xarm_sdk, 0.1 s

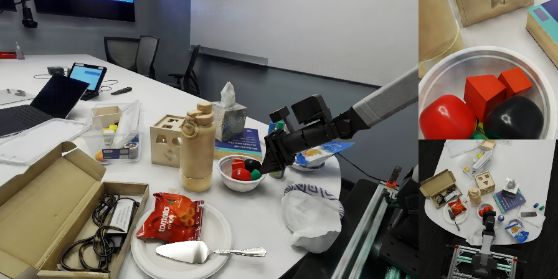R 336 46 75, 74 24 -63, 24 -97 -10, 38. Camera 74 569 429, 62 -65 -44, -70 -71 7
arm.set_servo_cartesian([335.7, 46.0, 75.2, -171.3, -50.7, 7.0])
arm.set_gripper_position(437)

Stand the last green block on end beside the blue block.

arm.set_servo_cartesian([341.3, 48.6, 72.1, -171.3, -51.6, 6.9])
arm.set_gripper_position(435)
